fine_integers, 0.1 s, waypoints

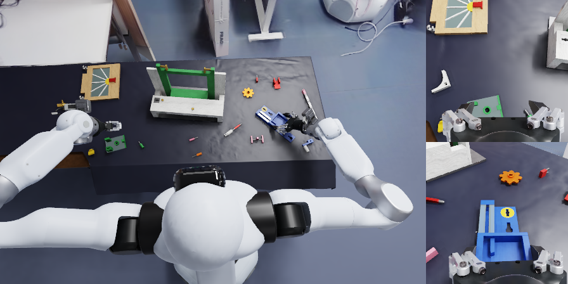R 467 -369 16, 53 47 -71, 67 -74 0, 80. L 433 388 180, 37 0 -93, 0 -100 0, 90. Camera -28 -21 1167, 34 -2 -94, -9 -100 -1
46664,-36875,1557,-24968,-9577,-10399,7997,43349,38770,18010,30823,-39,5995,8980

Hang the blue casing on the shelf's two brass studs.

46641,-36874,1563,-25002,-9505,-10392,3947,43335,38792,18071,30823,-35,5993,8980
